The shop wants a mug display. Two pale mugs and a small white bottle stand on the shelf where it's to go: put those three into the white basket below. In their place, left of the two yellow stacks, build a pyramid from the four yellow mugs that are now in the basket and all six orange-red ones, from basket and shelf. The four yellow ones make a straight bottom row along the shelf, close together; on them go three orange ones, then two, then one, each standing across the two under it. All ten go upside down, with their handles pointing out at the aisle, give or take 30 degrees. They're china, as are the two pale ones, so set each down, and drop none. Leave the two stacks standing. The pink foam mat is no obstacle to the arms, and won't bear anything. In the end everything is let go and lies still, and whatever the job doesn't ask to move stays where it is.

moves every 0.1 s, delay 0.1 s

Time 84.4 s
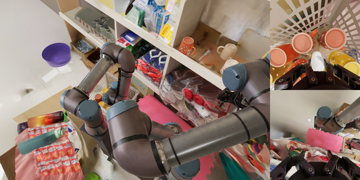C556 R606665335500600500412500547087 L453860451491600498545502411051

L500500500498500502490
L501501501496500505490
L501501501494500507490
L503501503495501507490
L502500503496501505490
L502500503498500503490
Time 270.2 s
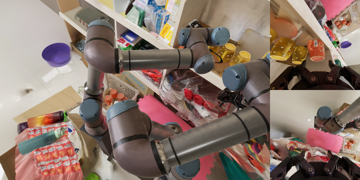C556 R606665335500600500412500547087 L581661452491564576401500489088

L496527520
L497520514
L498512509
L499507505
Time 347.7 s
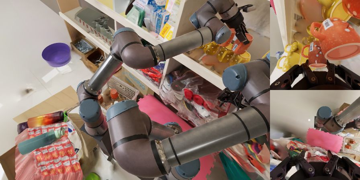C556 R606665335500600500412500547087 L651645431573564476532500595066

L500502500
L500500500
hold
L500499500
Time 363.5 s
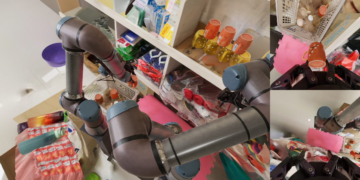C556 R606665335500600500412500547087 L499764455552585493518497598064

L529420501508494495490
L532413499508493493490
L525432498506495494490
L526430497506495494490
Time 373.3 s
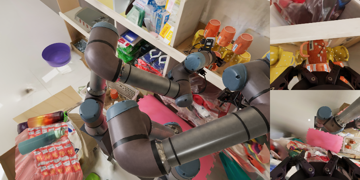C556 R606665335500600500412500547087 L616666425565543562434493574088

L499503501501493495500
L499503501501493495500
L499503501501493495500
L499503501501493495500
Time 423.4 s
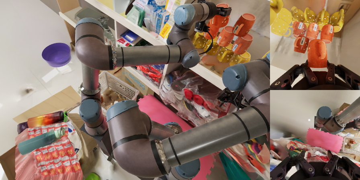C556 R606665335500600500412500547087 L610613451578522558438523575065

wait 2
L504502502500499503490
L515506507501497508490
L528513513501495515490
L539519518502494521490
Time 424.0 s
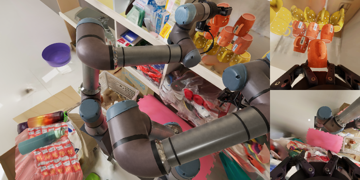C556 R606665335500600500412500547087 L611613452578523558437523575065

L544523521502493525490
L542524521503493526490
L533520517502494522490
L522514512502496515490
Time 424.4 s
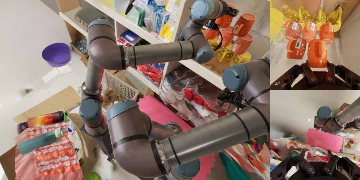C556 R606665335500600500412500547087 L621618457568536563430509571065

L513509507501497509490
L506505503501499505490
L503503501
L501502500
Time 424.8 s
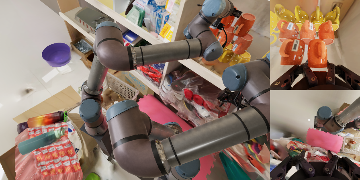C556 R606665335500600500412500547087 L625620460563542566427501569065

hold
hold
hold
hold
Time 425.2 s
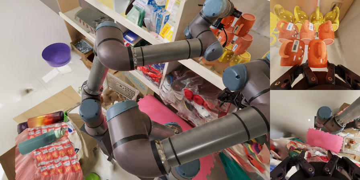C556 R606665335500600500412500547087 L626621460562542566427500569065

hold
L500501500
hold
L500502500
L500502500
hold
L500502500
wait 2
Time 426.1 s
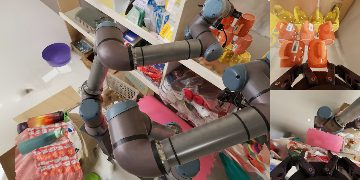C556 R606665335500600500412500547087 L626621460562542566428500569065

L500502500
L500502500
L500500500
hold
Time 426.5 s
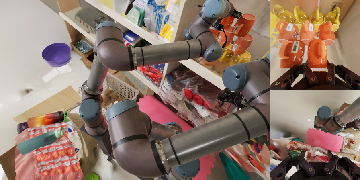C556 R606665335500600500412500547087 L626621460563542566428500569065

L500499500
hold
L500499500500500500523
L500499500500500500523
L500499500500500500523
L500499500500500500523
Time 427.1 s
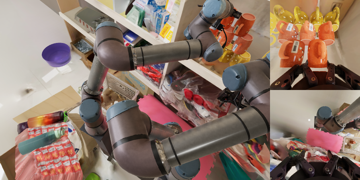C556 R606665335500600500412500547087 L626621459562542566428500569066

L500499500500500500522
hold
hold
hold
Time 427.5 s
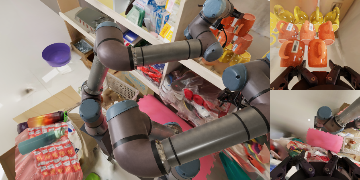C556 R606665335500600500412500547087 L626621459562542566427500569088

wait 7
L497496497498498496500
L493491494496497493500
L490487491493494488500
L487484490491492484500
L486484489489491480500
L485485489488491478500
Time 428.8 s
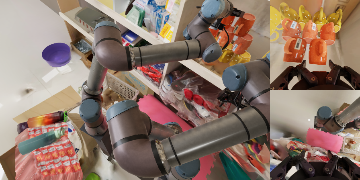C556 R606665335500600500412500547087 L624619458563540566425510566088

L485485489487491477500
L485486488487491476500
L485486488486491476500
L485486488486491475500
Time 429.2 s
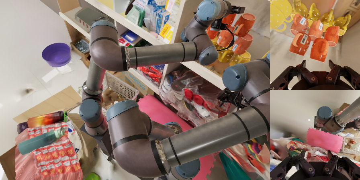C556 R606665335500600500412500547087 L621615455565535567424530558088

L485486487485492476500
L485485487486493476500
L488488490489495482500
L492492493493497488500
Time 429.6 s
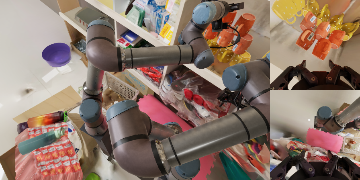C556 R606665335500600500412500547087 L617612452567529568429552548088

L495495496496499493500
L497497498498499497500
L498498499
L499499499
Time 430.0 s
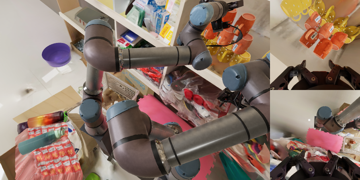C556 R606665335500600500412500547087 L616611451568527568432559544088

hold
hold
hold
hold
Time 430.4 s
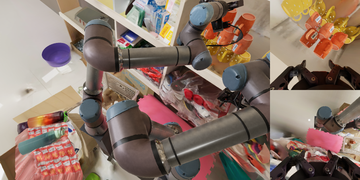C556 R606665335500600500412500547087 L616610450568527568433560543088

L498503500
L493511500498499501500
L484523501496498502500
L472538501493495504500
L458556501491493506500
L444572502489490507500
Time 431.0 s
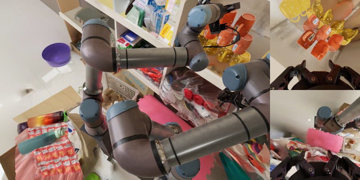C556 R606665335500600500412500547087 L612616450566530569431560540088

L429587501487488509500
L415600500486486510500
L431580500489489508500
L420587500489487509500
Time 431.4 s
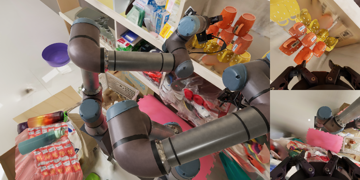C556 R606665335500600500412500547087 L597635450557542571423558528088

L409594499489485509500
L425576499492488507500
L410587499491486508500
L397595498492484509500
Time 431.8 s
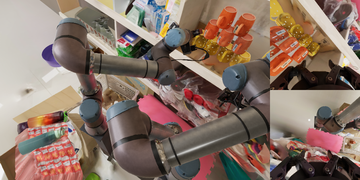C556 R606665335500600500412500547087 L577656450546552572417554514088

L416577498494487507500
L402586498494486508500
L393591497495485509500
L413573497496488507500
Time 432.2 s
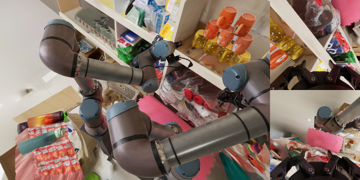C556 R606665335500600500412500547087 L555676449534559574413549501088

L403579497496486508500
L398580497497486508500
L419563497498489506500
L414564497498488506500
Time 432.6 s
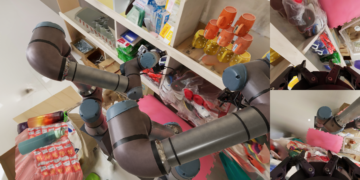C556 R606665335500600500412500547087 L531695448521563575411543489088

L416562497499489506500
L417560497499489506500
L426553497500490505500
L443540498500493504500
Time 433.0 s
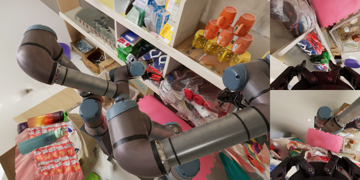C556 R606665335500600500412500547087 L514708447512565575410539481088

L462526499500495502500
L478515499500497501500
L489508500
L495504500
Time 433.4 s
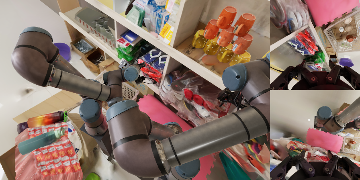C556 R606665335500600500412500547087 L500718446506565576410536475088

L498502500
hold
hold
hold
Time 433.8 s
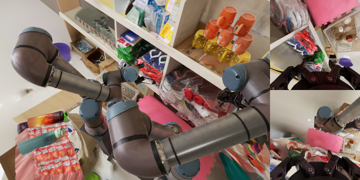C556 R606665335500600500412500547087 L499718446505565576410536475088

hold
L500501501
L499503504499499501500
L498507509499497502500
L497513514497494502500
L496519521496491503500
L493526528495488503500
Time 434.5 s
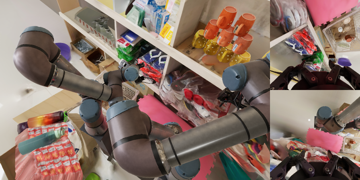C556 R606665335500600500412500547087 L499720448503566575410535473088

L490535536493485504500
L485545543492483504500
L479556549491481504500
L472568554490479503500
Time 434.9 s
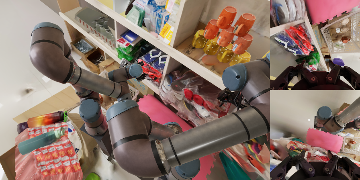C556 R606665335500600500412500547087 L496728456491570571413530460088

L463579558489478503500
L453591560488477502500
L442603559487476502500
L452582544490481501500
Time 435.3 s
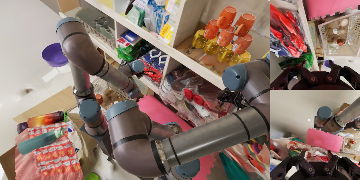C556 R606665335500600500412500547087 L487746470477575562422523442088

L443590541490481501500
L432599537490480500500
L445579528492484500500
L432592524491482499500
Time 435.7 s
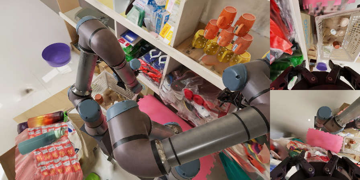C556 R606665335500600500412500547087 L475765479468579552431518430088

L422602518491481498500
L436583512492485499500
L425594506492483498500
L418600497491482498500
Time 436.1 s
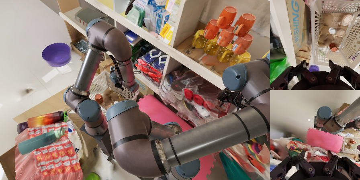C556 R606665335500600500412500547087 L456790485461584539444512418088

L434580495493486498500
L426588487493485497500
L423591479493484497500
L418597470493483496500
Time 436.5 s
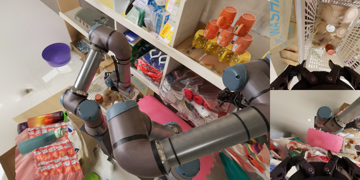C556 R606665335500600500412500547087 L439812484458586528456507411088

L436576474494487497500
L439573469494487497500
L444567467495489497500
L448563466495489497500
